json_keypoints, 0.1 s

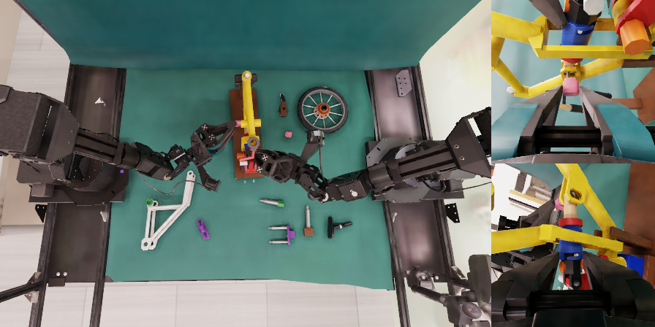R 25 -5 156, 53 78 -33, 20 -49 -85, 27. L 93 46 165, 55 -83 2, 5 1 -100, 19. Camera -150 25 793, 22 -2 -97, 0 -100 2
{"right": {"points": [-38.7, -98.7, 195.8, 20.5, 6.5, 176.3, 30.0, -16.7, 136.4]}, "left": {"points": [27.0, 146.2, 162.4, 94.4, 46.5, 145.4, 92.5, 46.1, 184.3]}}

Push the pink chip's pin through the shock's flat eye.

{"right": {"points": [-38.7, -98.6, 196.0, 23.3, -0.2, 164.9, 27.3, -10.1, 148.0]}, "left": {"points": [27.3, 142.1, 162.2, 94.2, 42.3, 154.3, 93.2, 42.0, 174.3]}}
